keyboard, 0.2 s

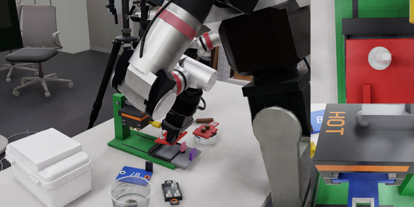R -2 448 1075, -44 58 -68, -84 0 54, 40. L 59 488 869, -22 96 15, 55 0 84, 24. Camera 590, 0 39 92, 100 0 0

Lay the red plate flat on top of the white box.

L> a20 f1 s29 l1 x12
